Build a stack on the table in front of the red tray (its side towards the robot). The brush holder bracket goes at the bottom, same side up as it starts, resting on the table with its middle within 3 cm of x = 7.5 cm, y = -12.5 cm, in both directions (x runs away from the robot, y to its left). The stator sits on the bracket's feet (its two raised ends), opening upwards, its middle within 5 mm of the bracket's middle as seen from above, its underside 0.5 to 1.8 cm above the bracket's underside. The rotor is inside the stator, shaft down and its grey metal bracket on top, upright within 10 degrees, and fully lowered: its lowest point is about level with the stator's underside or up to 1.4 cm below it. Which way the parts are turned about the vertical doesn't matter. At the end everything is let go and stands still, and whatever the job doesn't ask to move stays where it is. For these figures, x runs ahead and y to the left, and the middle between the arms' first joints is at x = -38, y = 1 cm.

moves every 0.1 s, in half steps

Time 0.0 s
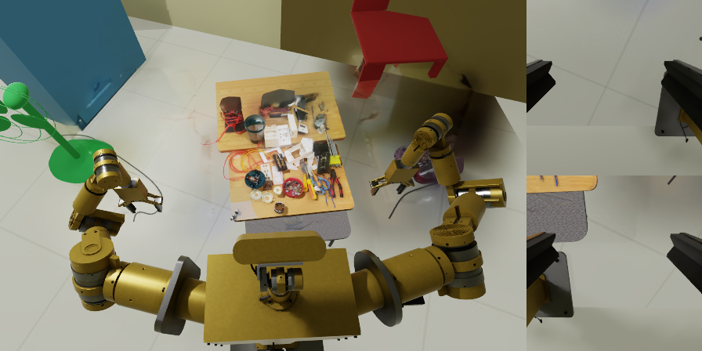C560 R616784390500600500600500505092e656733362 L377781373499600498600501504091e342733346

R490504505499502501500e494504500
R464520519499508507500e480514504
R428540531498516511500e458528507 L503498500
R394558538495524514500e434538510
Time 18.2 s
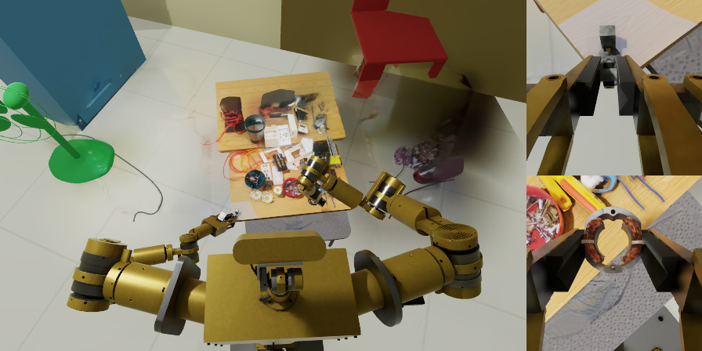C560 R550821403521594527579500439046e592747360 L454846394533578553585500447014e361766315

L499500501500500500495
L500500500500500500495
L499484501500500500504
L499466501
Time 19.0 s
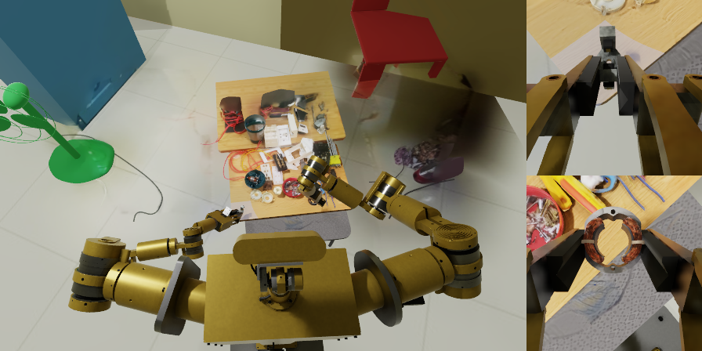C560 R550821403521594527579500439046e592747360 L463834394535578551582500443014e366765322

L571436511501510499500
L570436513503510497500
L543460510503506497500
L514486505
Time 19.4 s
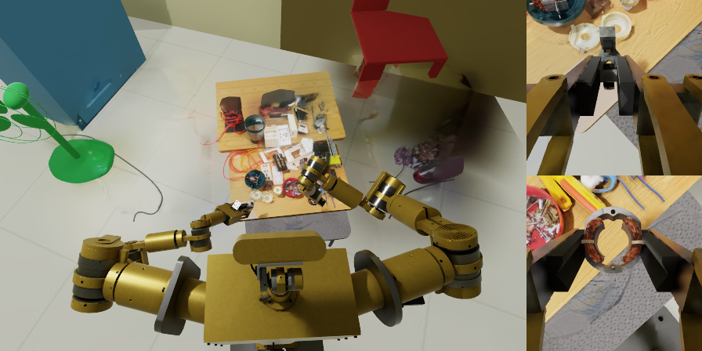C560 R550821403521594527579500439046e592747360 L474824396539577550579500439014e374764329

hold
hold
L507504498e507500501
L524516495497500500500e521502506
L546532491494502500500e537502513
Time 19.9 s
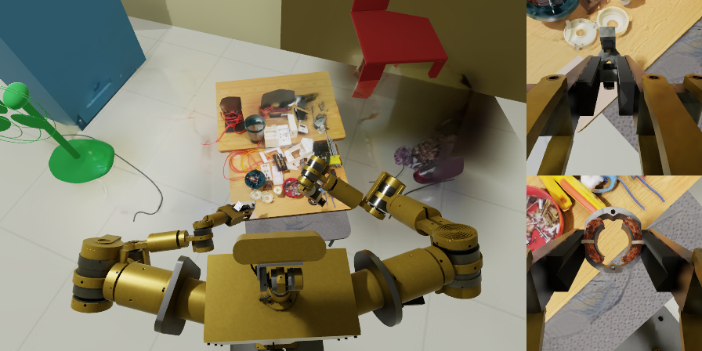C560 R550821404521594527579500439046e592747360 L477828395538578549579500438014e377764330

L570542491494504500500e555500518
L585548491494504500500e569498520
L596548490496504499500e579494521
L599546493497504500500e587488520
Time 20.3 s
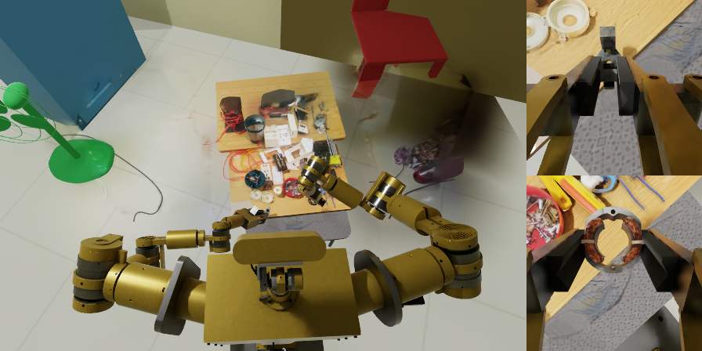C560 R550821404521594527579500439046e592747360 L495839393539580544577497437014e391763334

L599542499e594482519
L598532506e598478517
L591520513503502503500e595472512
L583508522506502503500e590470509
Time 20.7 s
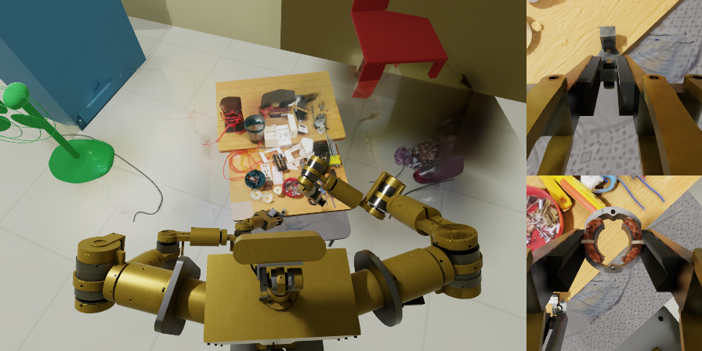C560 R550821404521594527579500439046e592747360 L513846395539581544577498436014e410759337

L578494528508502500500e579468505
L562488530508500500500e569470501
L551484528507498498500e555474499
L539482522507500498500e542478498
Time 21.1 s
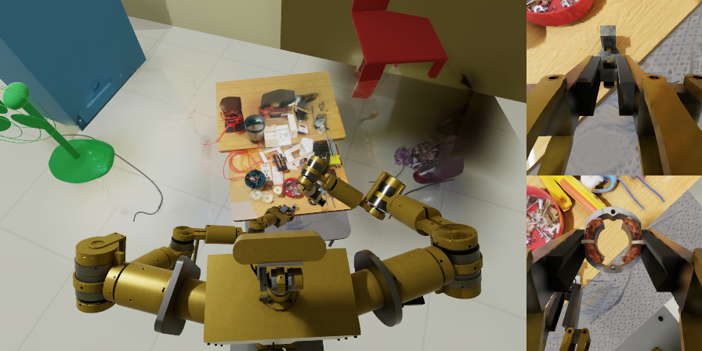C560 R550821404521594527579500439046e592747360 L525845401539578549577501436014e424753337

L523486516e525486499
L509494508e511494500
L504498501
hold
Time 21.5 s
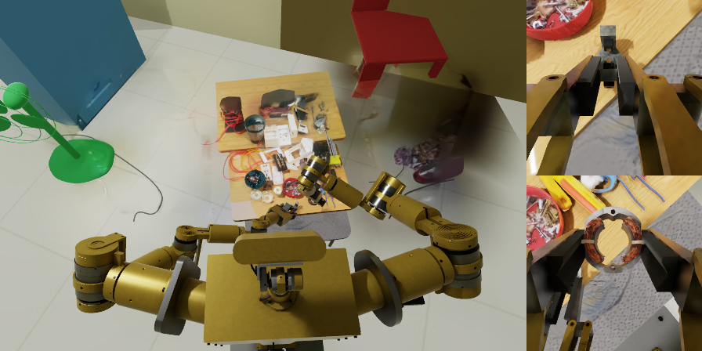C560 R550821404521594527579500439046e592747360 L527844402539578549577502436014e426752337

hold
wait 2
L500502500
L500504500
L500504500
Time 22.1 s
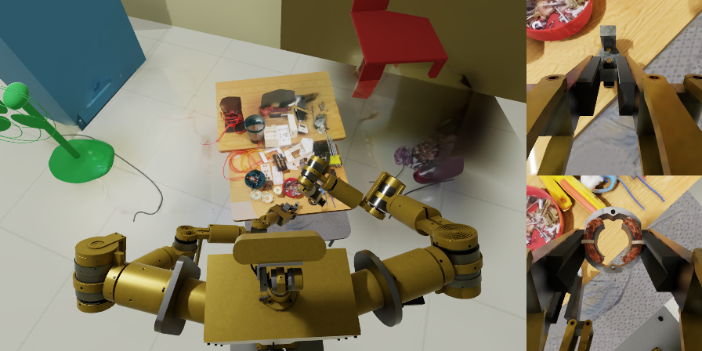C560 R550821404521594527579500439046e592747360 L527844402539577549577502436014e426752337

L500504500
L500506500
L500506500
L500504500e502490513
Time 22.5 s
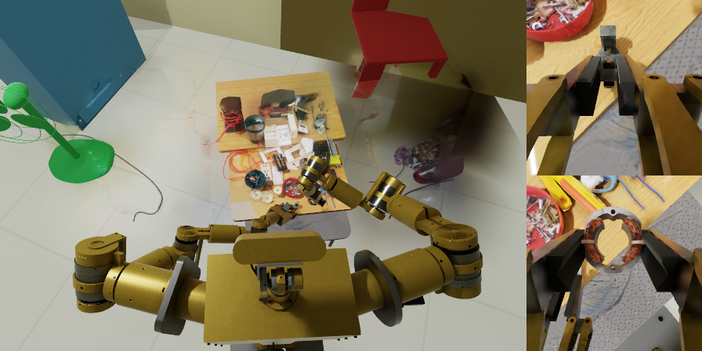C560 R550821404521594527579500439046e592747360 L527844403539577550577502436014e427752337

L499504499e501488514
L497502506
L497506506
L499506501
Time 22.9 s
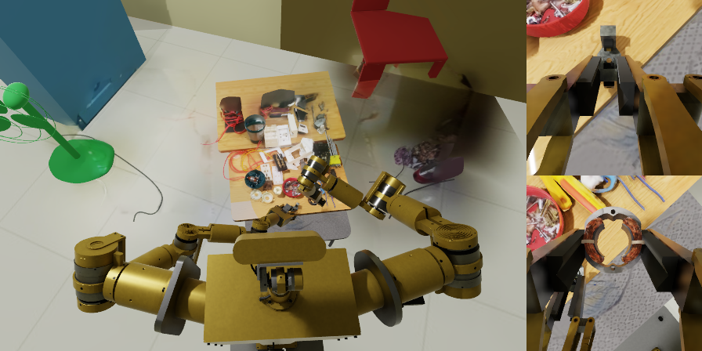C560 R550821404521594527579500439046e592747360 L528846402540577549577502436014e427751338

L500504500
L500504500
L500506500
L500506500e503492508
